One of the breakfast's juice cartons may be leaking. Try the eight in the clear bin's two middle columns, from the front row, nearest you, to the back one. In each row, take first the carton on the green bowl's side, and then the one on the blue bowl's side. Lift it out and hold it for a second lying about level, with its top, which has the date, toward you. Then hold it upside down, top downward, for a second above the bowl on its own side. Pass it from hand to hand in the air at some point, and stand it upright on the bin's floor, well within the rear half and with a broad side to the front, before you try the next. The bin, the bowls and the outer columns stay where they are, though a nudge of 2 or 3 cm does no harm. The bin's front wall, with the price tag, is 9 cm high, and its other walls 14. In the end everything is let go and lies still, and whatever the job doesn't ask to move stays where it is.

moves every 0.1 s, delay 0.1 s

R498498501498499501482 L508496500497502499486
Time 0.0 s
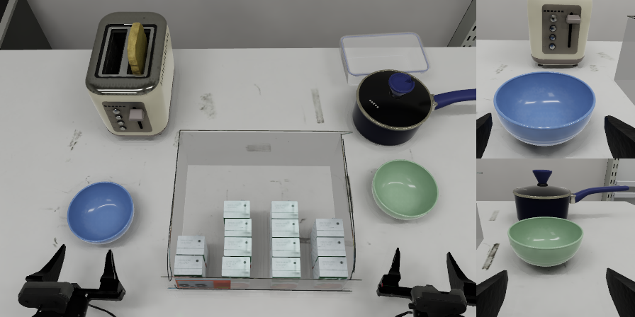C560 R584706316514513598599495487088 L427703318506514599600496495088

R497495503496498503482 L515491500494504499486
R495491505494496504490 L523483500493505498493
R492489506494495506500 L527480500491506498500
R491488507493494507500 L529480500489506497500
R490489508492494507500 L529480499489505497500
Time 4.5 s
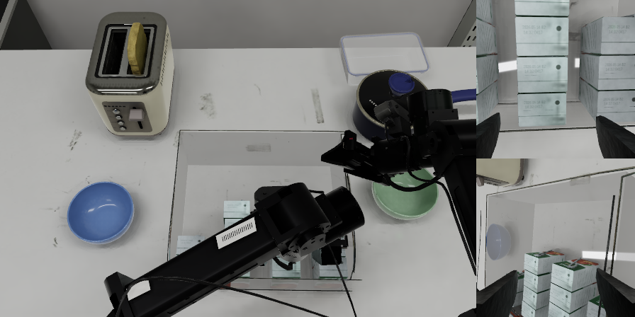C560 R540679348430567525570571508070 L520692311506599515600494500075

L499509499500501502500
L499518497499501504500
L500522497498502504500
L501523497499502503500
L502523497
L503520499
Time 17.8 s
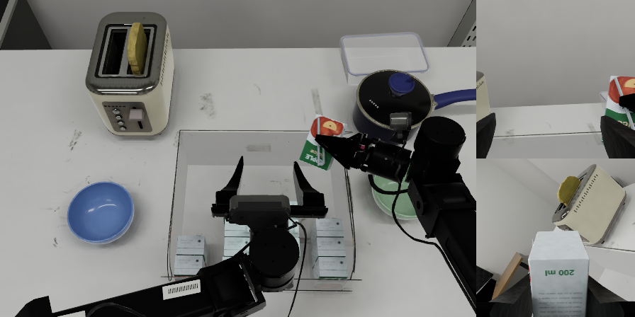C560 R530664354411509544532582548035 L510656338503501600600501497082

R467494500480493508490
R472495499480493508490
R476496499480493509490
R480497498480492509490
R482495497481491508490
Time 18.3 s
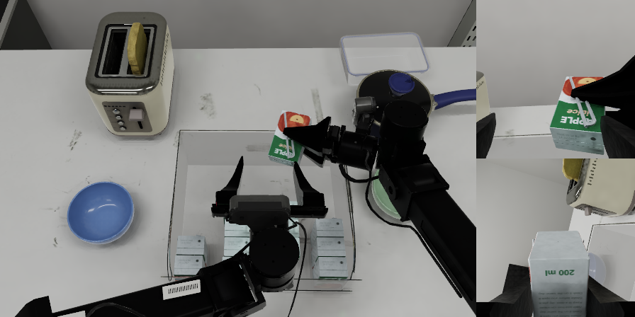C560 R516663354405509531517596521035 L510656338503501600600501497082

R486494496481491508490
R488494495480491508490
R490495495480490507490
R491494494481490507490
R492495494481490506490
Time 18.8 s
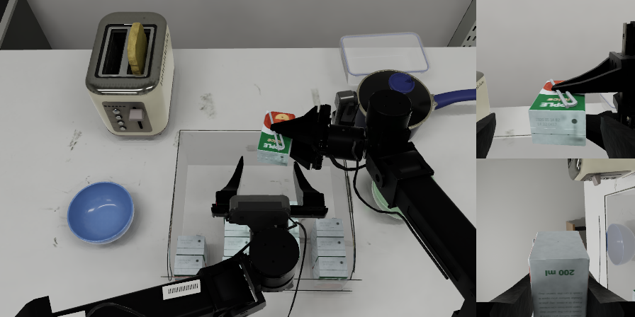C560 R510662353402506517504599490035 L510656338503501600600501497082

R492495494482490506490
R493495494484491505490
R493495494486492504490
R495496495492494502490
R497498497497496501490
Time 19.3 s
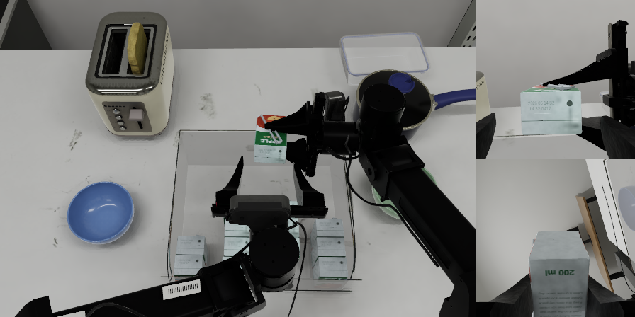C560 R508660351400501505499594465035 L510656338503501600600501497082

R498499498
R499500499
hold
hold
hold
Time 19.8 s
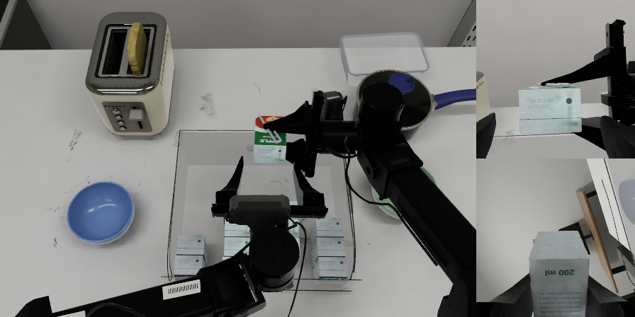C560 R507660351400501503500593463035 L510656338503501600600501497082

hold
hold
L502500508
L503500517499501500500
L503501520499501500482
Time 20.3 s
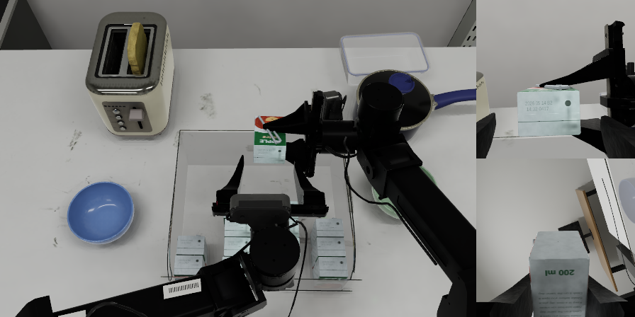C560 R507660351400501502500593463035 L510656339503501600600500497082

L504503517499501500482
L504502509499501499466
L503501504499501500474
L501501502500501500486
L502501501500501500490
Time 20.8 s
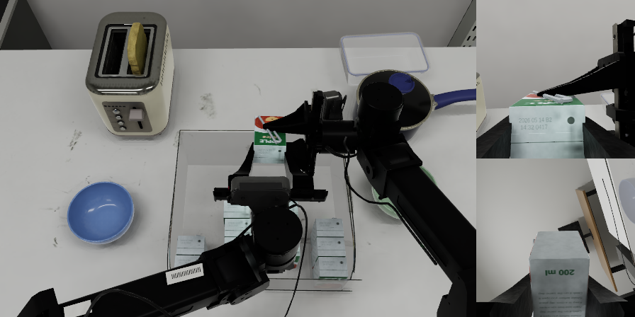C560 R507660351400501502500593464035 L510656345503503600600500497050

L503501501500501500490
L502501501500501500490
R500500500500500500540 L502501501
R500500500500500500540 L502501500
R502502500499501500527 L501499500
R505503500499501500508 L498495500
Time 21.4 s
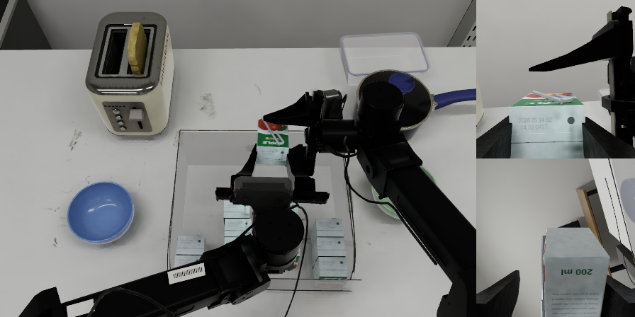C560 R507659351400500502499594465069 L512658345505503600600502495050

R513503501 L491499504497499499490
R520503500 L485504509493498499490
R529503500 L478512514488498501490
R533503499 L476519516485499502490
R528507503497504497500 L474523516483499503490
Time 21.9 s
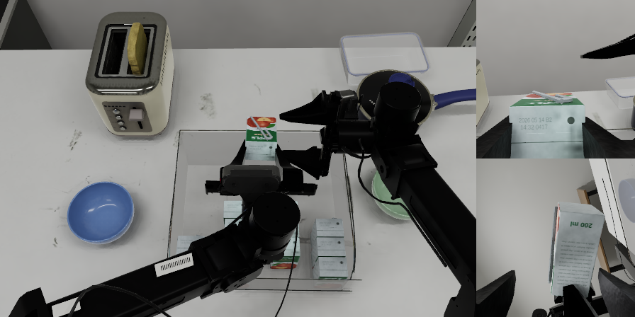C560 R515659350400500502499594466073 L506661349503514599600502497050

R521510506496508495500 L474524515482498503490
R512513511496511493500 L475523513480498502490
R508515516496512492500 L476522512480498502490
R504517519495512490500 L479521510479498503490
R501518519495512488500 L481520508479498504490
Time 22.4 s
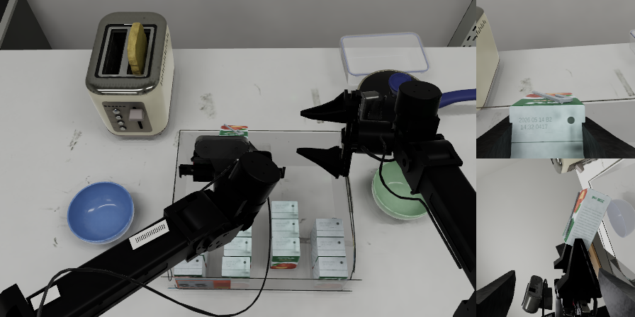C560 R523662355401508515502593463073 L494672357500544590600505497050

R500519517494512486500 L484516506480498503490
R498517515494511486500 L486514505480498503490
R499516512494511485500 L489511505481498503490
R499516510493511485500 L490509504483498503490
R500514508493510484500 L491508502484498503490
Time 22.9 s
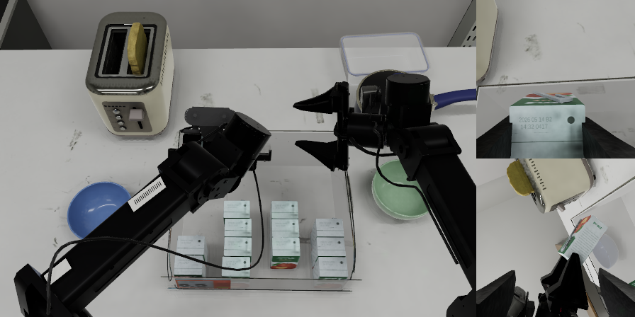C560 R522666362409529530514589457073 L489678361497571571600506497050

R500514507493509484500 L491507501485498503490
R501514506493509485500 L491507501486498503490
R501515506493508486500 L491507502486498503490
R502514506494507488500 L491507502488498503490
R502514505495506489500 L491507500490498503490
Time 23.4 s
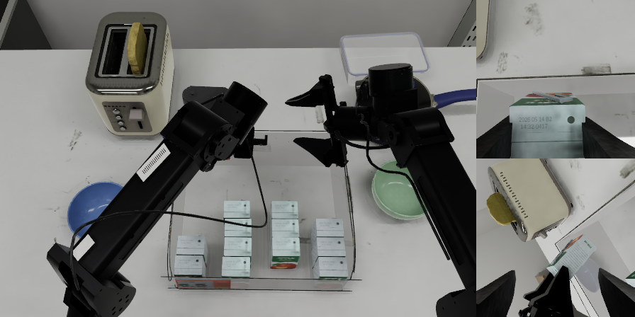C560 R521669365421549538527582449073 L487680363496584553600506498050

R502511503496504492500 L493505498494498503490
R502509501497502496500 L495503498497499503490
R503508500497502498500 L496502499
R503507501498502498500 L496501499
R503507501498502498500 L496501499
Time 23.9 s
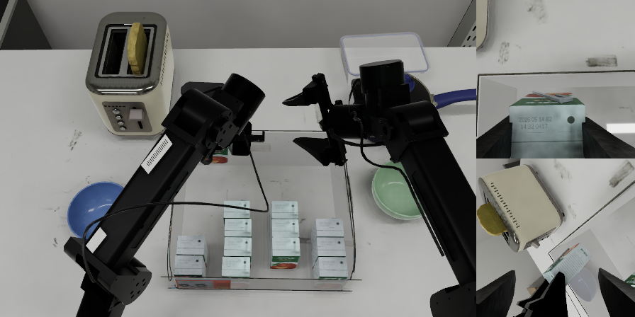C560 R520670366426555539530579447073 L486681363495588547600507499050

R503507500498501498500 L496500500
R502506500 L497500500
R502504500 L497499500
R501502501 L497499500
hold
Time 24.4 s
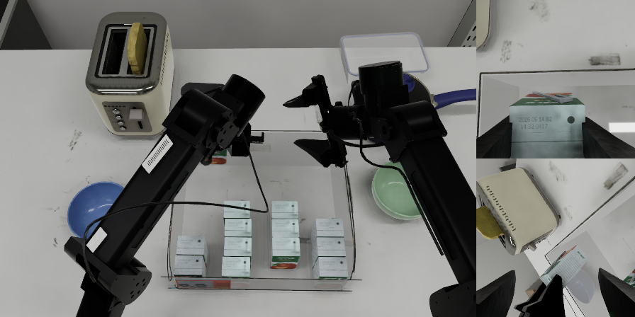C560 R521671366427557539531578445073 L486682363493588547600508499050

hold
hold
hold
R497500492499499498500 L500507501499500500490
R495502484499497496500 L500515501498499500490
R490504473499495493500 L501525504496499499490
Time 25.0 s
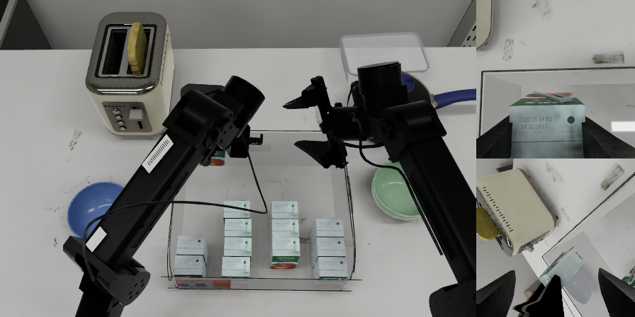C560 R521672364428558538533576445073 L485684363492589546600510499050

R487505466499493492500 L502531505495500498490
R486508464498492490500 L503534507494500498490
R486511466498492489500 L504533508494500498490
R486514467498492487500 L505531508494500498490
R486515467499491487500 L504531506493501499490
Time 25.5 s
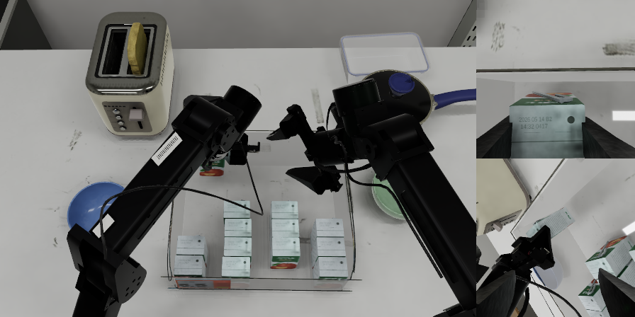C560 R514676349434570528550569448073 L484698366491592538599510500050

R486515467499491487500 L504523504495501499490
R486516468499491486500 L504517503496501499490
R487517468499491486500 L504512502497501498490
R487517469499490485500 L503510501
R488518469500490485500 L503506500499500499514
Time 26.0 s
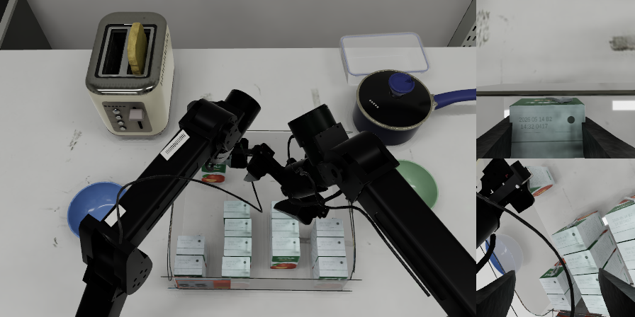C560 R506683334447583517572555457073 L484706367491594533599510499050

R487518469500491485500 L503504499499500499511
R489517472500491486500 L503499499499500499506
R490517474500491486500 L504495498
R493513478501492486500 L503486497
R494511480502492486500 L502481495498500499500
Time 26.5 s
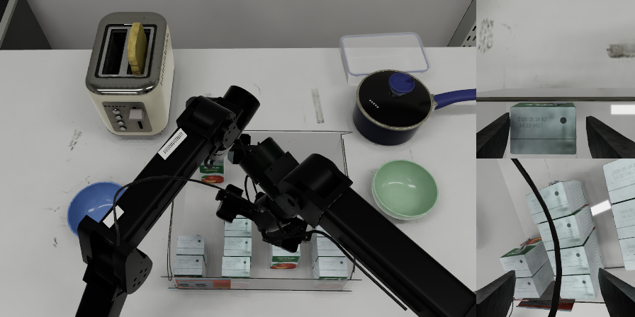C560 R499691320464593510588537471073 L485702369492593536600509500060

R497509484502492487500 L497480485496501496510
R498508487502492487500 L492481478494502493510
R499507490502493487500 L492479476494503488506
R500506490502493487500 L491478477495503485500
R502505492502493488500 L495483480495504482500
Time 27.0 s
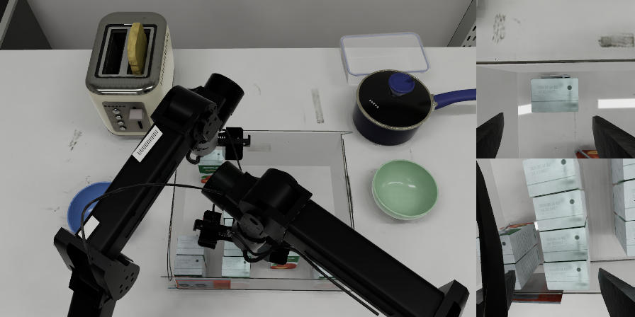C560 R496694314481598510597520485073 L481690362501594533600499498069

R502504493502494488500 L498487482495505480500
R502504494502494489500 L501490485495505479500
R502504493502495490500 L502491487495505478500
R502503493502496491500 L503493489496506477500
R501503493501497492500 L504493490496506477500
